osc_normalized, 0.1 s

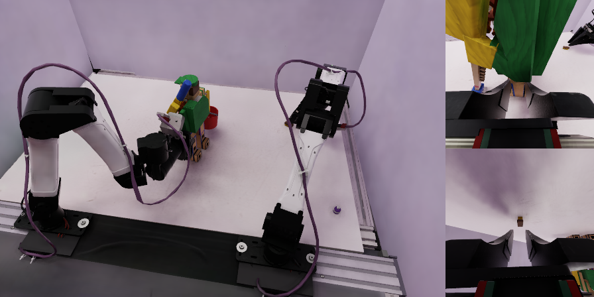R 522 -357 39, 17 27 -95, -88 48 -2, 30. L 295 -8 102, 98 -19 -2, -19 -98 0, 32. Camera -346 -219 727, 70 11 -71, 15 -99 0

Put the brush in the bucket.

[-0.001, -0.001, -0.007, -0.001, -0.001, 0.005, 0.36, 0.000, 0.000, 0.000, 0.000, 0.000, 0.000, 0.57]
